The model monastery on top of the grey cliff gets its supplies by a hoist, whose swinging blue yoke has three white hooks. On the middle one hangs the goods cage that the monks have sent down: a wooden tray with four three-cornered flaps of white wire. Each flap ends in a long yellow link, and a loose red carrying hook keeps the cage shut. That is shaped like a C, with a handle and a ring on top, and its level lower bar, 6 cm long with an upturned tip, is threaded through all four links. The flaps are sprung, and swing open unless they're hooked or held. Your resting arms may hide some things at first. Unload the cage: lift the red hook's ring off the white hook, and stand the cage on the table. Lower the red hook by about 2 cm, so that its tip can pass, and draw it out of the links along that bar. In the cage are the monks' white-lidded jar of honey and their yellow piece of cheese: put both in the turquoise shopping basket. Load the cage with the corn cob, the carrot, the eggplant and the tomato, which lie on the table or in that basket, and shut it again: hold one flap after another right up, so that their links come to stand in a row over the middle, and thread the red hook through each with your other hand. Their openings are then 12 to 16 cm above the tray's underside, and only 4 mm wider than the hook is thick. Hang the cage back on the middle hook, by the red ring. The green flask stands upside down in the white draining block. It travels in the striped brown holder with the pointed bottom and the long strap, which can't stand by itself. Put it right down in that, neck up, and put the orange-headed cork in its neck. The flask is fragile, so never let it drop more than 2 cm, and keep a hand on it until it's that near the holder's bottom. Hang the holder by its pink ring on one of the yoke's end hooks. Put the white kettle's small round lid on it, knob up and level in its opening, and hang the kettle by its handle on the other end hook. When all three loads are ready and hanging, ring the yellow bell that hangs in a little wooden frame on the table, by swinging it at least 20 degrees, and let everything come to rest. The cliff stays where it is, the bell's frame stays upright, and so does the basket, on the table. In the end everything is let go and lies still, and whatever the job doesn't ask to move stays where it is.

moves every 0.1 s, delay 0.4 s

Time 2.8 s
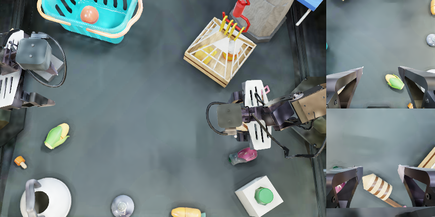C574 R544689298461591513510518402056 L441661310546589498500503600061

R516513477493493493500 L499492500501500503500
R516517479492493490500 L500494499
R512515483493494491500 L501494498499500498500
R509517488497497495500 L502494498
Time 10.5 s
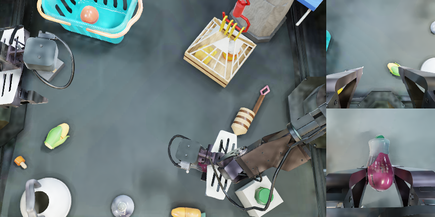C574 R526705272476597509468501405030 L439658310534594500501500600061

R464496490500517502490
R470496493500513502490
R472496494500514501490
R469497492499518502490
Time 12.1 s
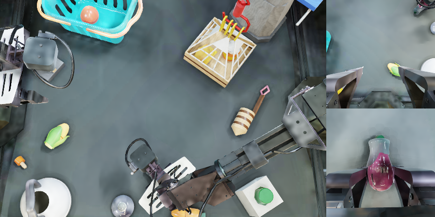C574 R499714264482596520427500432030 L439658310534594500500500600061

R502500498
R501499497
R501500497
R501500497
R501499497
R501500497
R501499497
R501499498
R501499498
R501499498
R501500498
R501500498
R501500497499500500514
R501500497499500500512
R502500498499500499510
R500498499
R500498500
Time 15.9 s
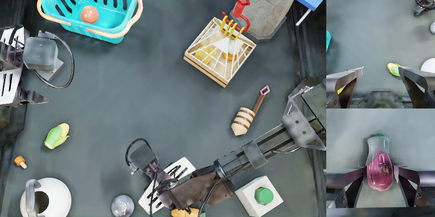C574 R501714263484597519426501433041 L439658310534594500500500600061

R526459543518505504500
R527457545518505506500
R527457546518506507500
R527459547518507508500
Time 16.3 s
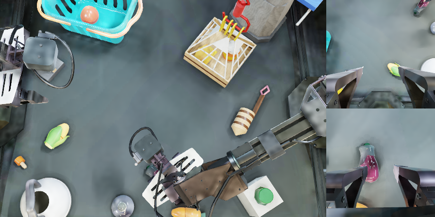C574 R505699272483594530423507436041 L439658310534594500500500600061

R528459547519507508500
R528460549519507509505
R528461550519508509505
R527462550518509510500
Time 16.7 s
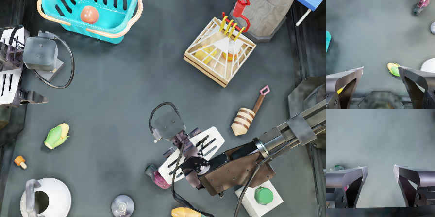C574 R514686288481584551418515445041 L439658310534594500500500600061

R527463550518509510500
R527464550518510511500
R527464548518510511500
R526466546518510510500
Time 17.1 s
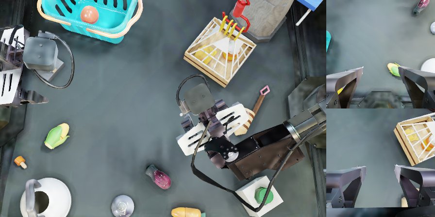C574 R524674304479569570411516457045 L439658310534594500500500600061

R525467545518511510500
R525468543517512511500
R525469542517512511500
R524470539517512510500
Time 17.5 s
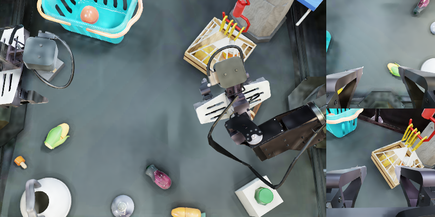C574 R533662320481551584405512471046 L439658310534594500500500600061

R523471538517512509500
R513482523511508505500
R504494509505503502500
hold
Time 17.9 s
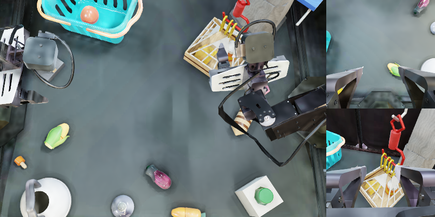C574 R541652335488532594401503486046 L439658310534594500500500600061

hold
hold
hold
hold
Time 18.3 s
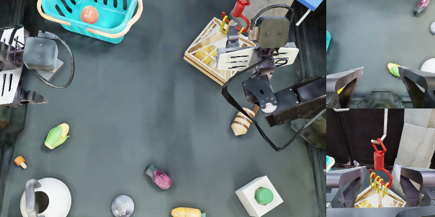C574 R544648340494525597400499494046 L439658310534594500500500600061

hold
hold
hold
hold
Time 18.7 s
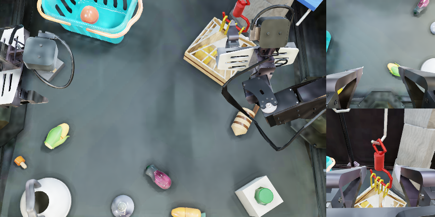C574 R544648340493524597400499493046 L439658310534594500500500600061

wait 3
R500502513
R500503523
R502503527501501500500
R503503526
R501503521
R501502519
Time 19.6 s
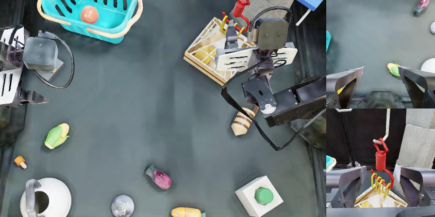C574 R543649343492523597400500491046 L439658310534594500500500600061

R502501515
R503500513
R502501512
R502501512499501500500
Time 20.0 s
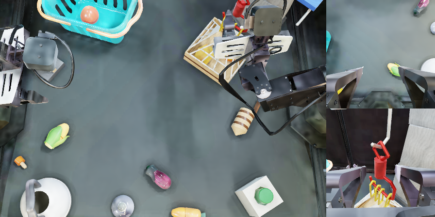C574 R543650350492522597400500492046 L439658310534594500500500600061

R502501512
R502500510
R503499507
R502499505
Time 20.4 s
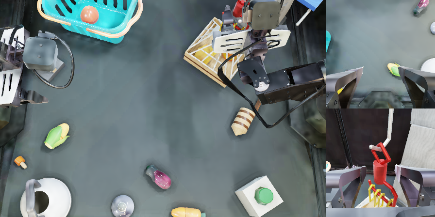C574 R543651353492522597400500492046 L439658310534594500500500600061

R502499504500501500460
R503498504500501500460
R503498504500501500467
R503499504500501500482
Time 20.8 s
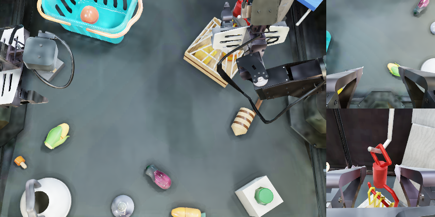C574 R543651354492523597400500492046 L439658310534594500500500600061

R503499504500501500482
R503499504499501500482
R502499502
R501499501498502501490
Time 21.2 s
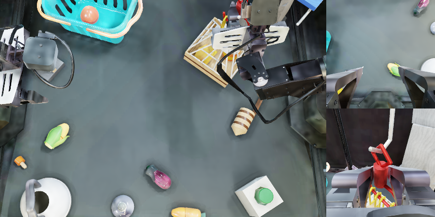C574 R542651354492522597400500491018 L439658310534594500500500600061

R501499501
R501499502
R501499502
R501499502
R501499502
R501499502
R501499502
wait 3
R501499502
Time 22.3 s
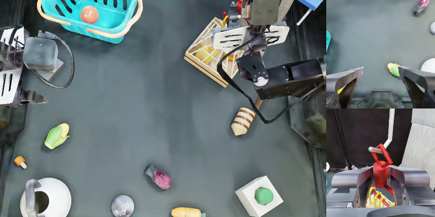C574 R543651354492523597400500492018 L439658310534594500500500600061

R500499501
hold
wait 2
R500494501500500501490
R500488501500500502490
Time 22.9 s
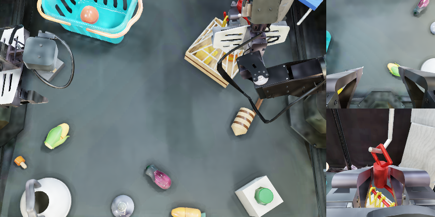C574 R543651354493524597400499493018 L439658310534594500500500600061

R500486500
R499485499
R500486499
R499486499500500502490
R499490499501500501490
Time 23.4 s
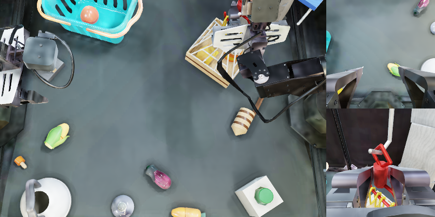C574 R543650354493525597400499493018 L439658310534594500500500600061

R499495500
R499497500
R499496501
R498496500
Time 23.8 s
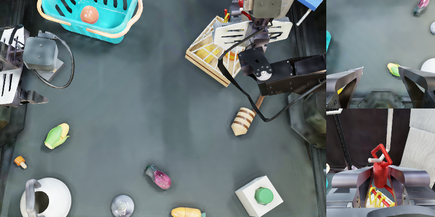C574 R543648354493526596400499493018 L439658310534594500500500600061

R498496500
R498496500
R499496500
R499496500
R498496500
R498496500
R499496500
R499496500
R498496500
R498496500
R492495496505497501490
R486494492507495501490
R484494488505496501490
R485493486503497502490
R487493485501499502490
R488494484500499501490
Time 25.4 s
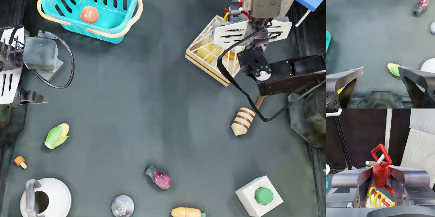C574 R542648354492523597400499492018 L439658310534594500500500600061

R485494481
R482494479
R477495474
R474496470
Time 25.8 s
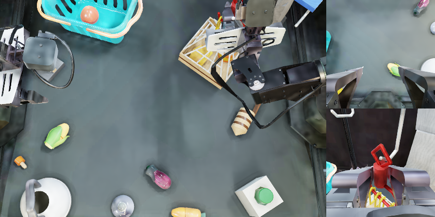C574 R538647350491522597400499491018 L439658310534594500500500600061

R471499466500496501490
R471500465500494502490
R475501470501494502490
R475501470501494502490
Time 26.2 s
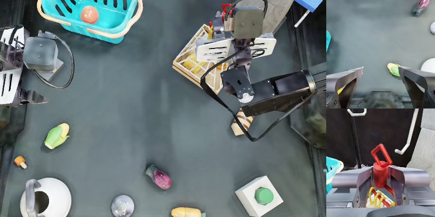C574 R531647342491523597400500491018 L439658310534594500500500600061

R473501470501494502490
R477500472501494502490
R476500471501494502490
R474499469501494502490
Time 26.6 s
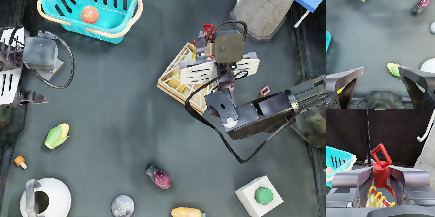C574 R522649332486523596401500485018 L439658310534594500500500600061

R476499471501494501490
R475499470501492502490
R472500470502491503490
R479498476502492503490
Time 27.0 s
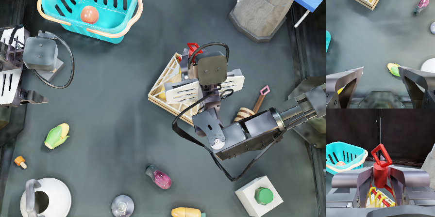C574 R513651323480524595402500480018 L439658310534594500500500600061

R486503482501495503490
R491508487499498503490
R496513491499499502490
R500514494500499501490
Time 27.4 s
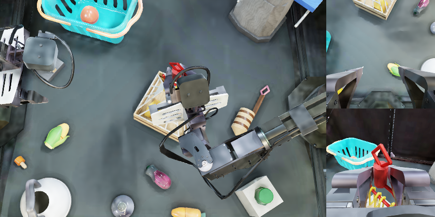C574 R505654314473523594404500472018 L439658310534594500500500600061

R502513495
R503509496
R502508496
R502508496
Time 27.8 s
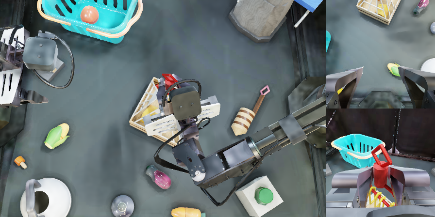C574 R503659312473524593404500472018 L439658310534594500500500600061

R502508496
R502507496
R502500497
R501493499501500502490
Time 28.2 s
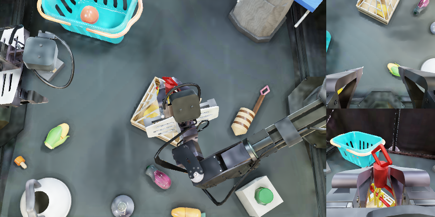C574 R503663312473524593404500472018 L439658310534594500500500600061

R501492499
R501493499
R501493499
R500494499
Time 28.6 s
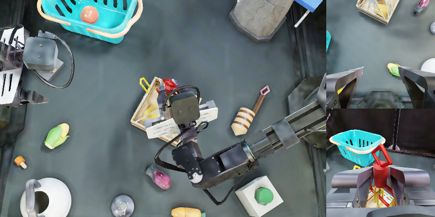C574 R503664312473523593404500472018 L439658310534594500500500600061

R500493499
R500493498
R500494498
R501493499
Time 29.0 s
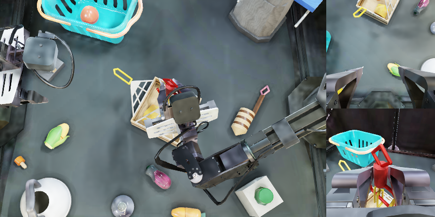C574 R504664312473523593404500472018 L439658310534594500500500600061

R501493498
R500494499
R501493499
R500493498
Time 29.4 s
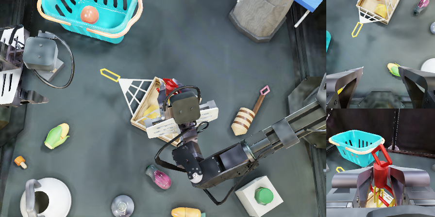C574 R504664312473523593404500472018 L439658310534594500500500600061

R500494499
R499497500501496502490
R497500503502493503490
R507502497501494502490
R517499492499498501490
R521495489
R522494488
R522495488
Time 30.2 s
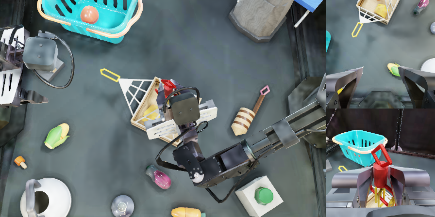C574 R503666313469522592405500468018 L439658310534594500500500600061

R522497488
R525498486
R528499484
R533498481
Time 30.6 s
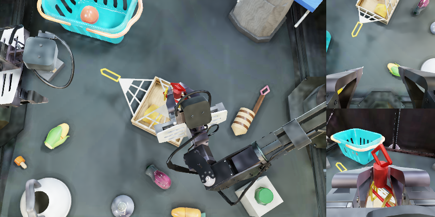C574 R509666310469523592405499468018 L439658310534594500500500600061

R537498480
R540499478
R541499479
R540499481
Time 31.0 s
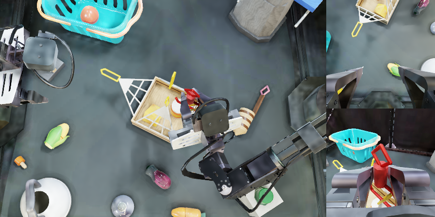C574 R517665306469522592405498469018 L439658310534594500500500600061

R538499482
R535507484502499501490
R532514485503499500490
R528520487
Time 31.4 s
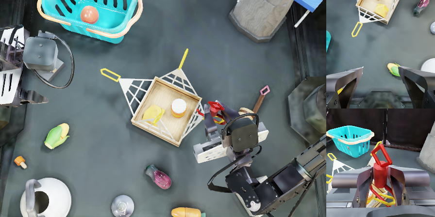C574 R530666298469523592405499468018 L439658310534594500500500600061

R525523489
R517515494
R512515496
R509517498
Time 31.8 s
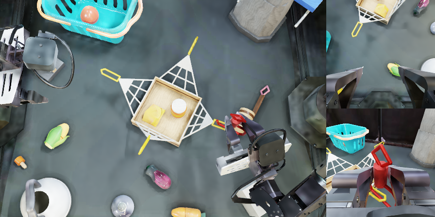C574 R541670293469523592405499468018 L439658310534594500500500600061

R508516498501498500490
R507514498
R506512499
R505510500
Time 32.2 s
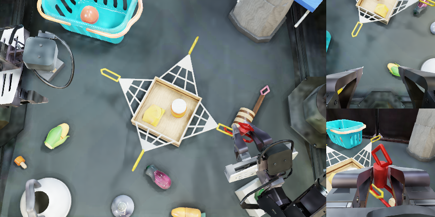C574 R545676291469522592405499468018 L439658310534594500500500600061

R505509501
R505508501
R502503500
R500497500500499501490
